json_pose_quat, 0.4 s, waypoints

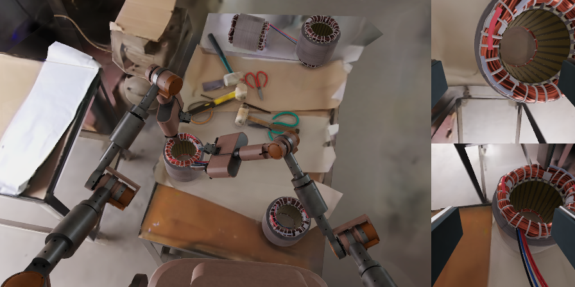R 487 113 228, 16 74 -66, 96 -26 -6, 64. L 596 191 205, -6 -19 -98, -100 5 5, 78. Camera -12 50 1329, 45 1 -89, 7 -100 2
{"right": {"position": [0.487, 0.113, 0.228], "rotation": [0.274, -0.729, -0.545, -0.312], "gripper": 0.064}, "left": {"position": [0.596, 0.191, 0.205], "rotation": [0.087, 0.688, -0.719, 0.048], "gripper": 0.078}}

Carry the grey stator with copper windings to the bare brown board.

{"right": {"position": [0.500, 0.169, 0.215], "rotation": [0.298, -0.696, -0.591, -0.277], "gripper": 0.062}}
